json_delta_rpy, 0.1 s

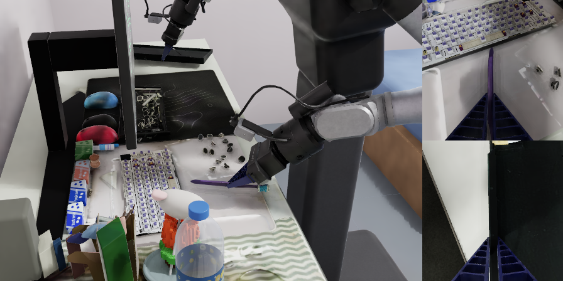R 299 -678 38, 45 -19 -87, -39 -92 0, 12. L 231 137 32, 72 -27 -63, -36 -93 -1, 9. Camera 444 1051 688, -16 -85 -50, -98 18 0

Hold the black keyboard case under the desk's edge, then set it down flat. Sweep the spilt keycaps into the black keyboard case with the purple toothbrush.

{"right": {"position": {"x": -0.3, "y": -1.5, "z": 2.8}, "grip": 0.00}, "left": {"position": {"x": 0.0, "y": -0.3, "z": 1.9}, "grip": 0.00}}
